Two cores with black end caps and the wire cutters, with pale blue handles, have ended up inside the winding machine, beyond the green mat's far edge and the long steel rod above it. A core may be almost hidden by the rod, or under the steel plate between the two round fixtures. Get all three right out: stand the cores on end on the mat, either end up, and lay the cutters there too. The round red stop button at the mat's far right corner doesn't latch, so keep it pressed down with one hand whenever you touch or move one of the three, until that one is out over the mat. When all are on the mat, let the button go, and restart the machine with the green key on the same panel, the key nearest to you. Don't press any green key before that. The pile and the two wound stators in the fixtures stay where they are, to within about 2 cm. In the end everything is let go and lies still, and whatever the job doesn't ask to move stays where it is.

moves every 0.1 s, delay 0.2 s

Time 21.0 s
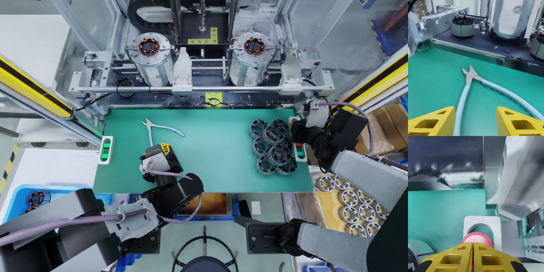C570 R577645316495570571600507500000 L463637293464519591593495537033

R502507495497501500500 L501511519482520538493
R502507495497501500500 L504513520482521537493
R501507496497501500500 L507511520485522534488
R501507496497501500500 L509510520488523531492
R501507496497501500500 L511508520491523530489
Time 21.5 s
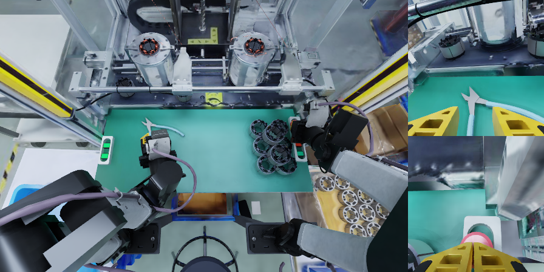C570 R577645316495570571600507500000 L461634302472519594593528522025

R501507496497501500500 L512506520493524529492
R501507496497501500500 L513505519495524528493
R502507495497501500500 L514504519497524527500
R502507495497501500500 L515504519497524526500
R501507496497501500500 L515504518498525526500
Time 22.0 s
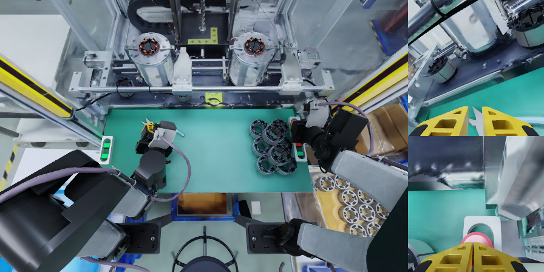C570 R577645316495570571600507500000 L460634310486519597583556501009

R501507496497501500500 L515501518499525525500
R501507495497501500500 L516502518499525525500
R501507495497501500500 L516501518500525524500
R501507495497501500500 L516500517500525524500
R501507495497501500500 L516500517501525523500
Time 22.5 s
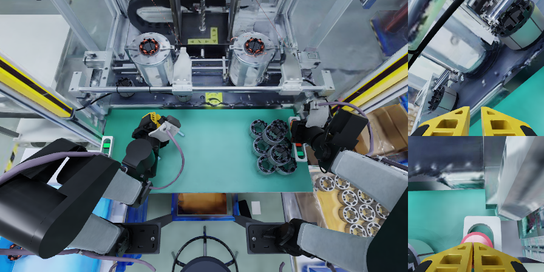C570 R577645316495570571600507500000 L461633318502520598562577483008

R502507495497501500500 L516497516503525522500
R501507495497501500500 L516495516506526521500
R501507496497501500500 L516498515506525521500
R501507496497501500500 L516503514507525521500
R502507495497501500500 L516511512507525521500
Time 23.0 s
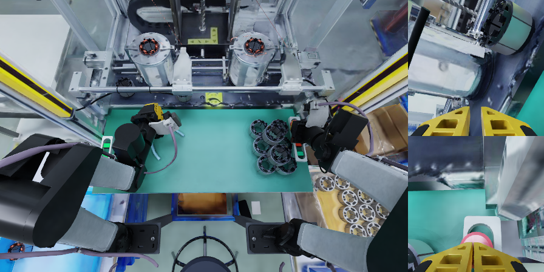C570 R577645316495570571600507500000 L462633326520522595535589472008

R502507495497501500500 L513512506505520516500
R501507495497501500500 L513509505506519514500
R501507496497501500500 L512506506506518513500
R501507496497501500500 L511508507506516512500
R501507495497501500500 L510508503504513509500
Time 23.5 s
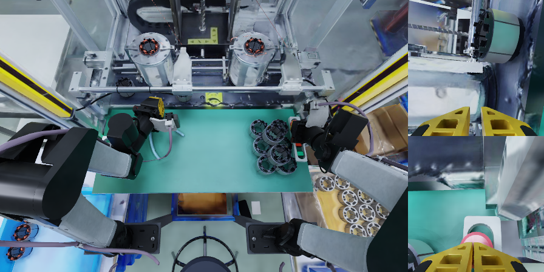C570 R577645316495570571600507500000 L464634332536521591510596474008

R501507495497501500500 L510511501503512509500
R501507495497501500500 L508509502504512509500
R501507495497501500500 L507510504504512509500
R501507495497501500500 L506511503503512508500
R502507495497501500500 L507511501502511507500
